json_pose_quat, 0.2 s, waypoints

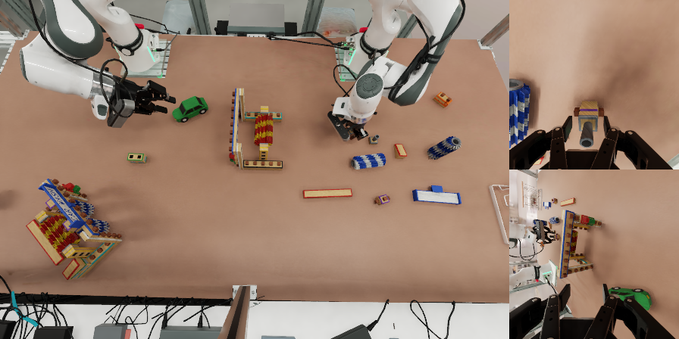R 384 -267 249, -17 69 -71, 17 -69 -71, 57. L 359 425 45, -11 24 -97, -91 -43 0, 57. Camera 839 24 935, -32 0 -95, -1 100 0
{"right": {"position": [0.384, -0.267, 0.249], "rotation": [0.380, -0.917, -0.112, 0.044], "gripper": 0.057}, "left": {"position": [0.359, 0.425, 0.045], "rotation": [0.070, -0.837, 0.532, 0.112], "gripper": 0.057}}

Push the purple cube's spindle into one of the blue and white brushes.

{"right": {"position": [0.384, -0.267, 0.248]}, "left": {"position": [0.359, 0.423, 0.046], "rotation": [0.070, -0.836, 0.532, 0.110]}}
